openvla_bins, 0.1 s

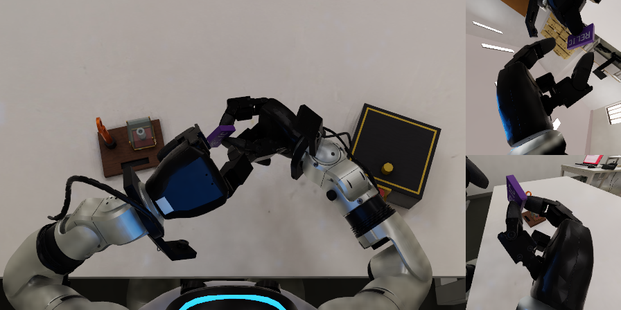R -14 -24 774, -90 31 -30, -41 -85 34, 7, tips 7 79 127, 5 94 124, -40 44 61. L -29 3 721, 16 -42 89, -96 16 25, 52, tips -6 -54 133, -6 -114 135, -41 -42 56. Camera 874, -1 -34 -94

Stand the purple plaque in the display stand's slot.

128 128 127 127 121 136 0 128 128 128 128 128 128 128 128 128 127 126 128 125 138 120 160 128 128 128 128 128 128 128 128 128
